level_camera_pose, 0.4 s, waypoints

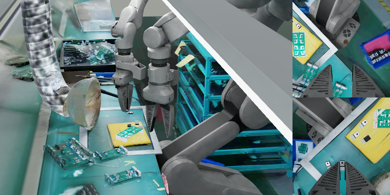R -87 769 1866, 0 100 0, -57 0 -82, 14. L 47 698 1492, 1 100 1, 81 0 -58, 63. Camera 815, 0 36 93, 100 0 0
R478692717500600500443500418014 L512674623501600501581500442063

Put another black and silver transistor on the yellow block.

R477690705500600500458500409011 L512674623501600501581500442064
